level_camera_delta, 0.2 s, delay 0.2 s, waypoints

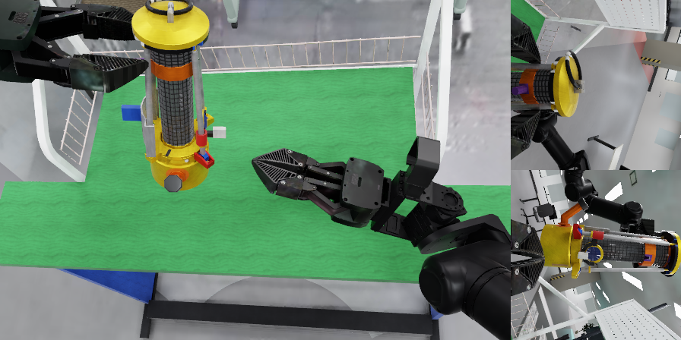R -99 620 277, -93 -27 26, 19 26 95, 0. L -186 421 334, 94 34 1, 11 -27 -96, 57. Camera 874, -15 91 39, 99 16 0

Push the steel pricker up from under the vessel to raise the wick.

R474482503500501519500 L509437516499504498459
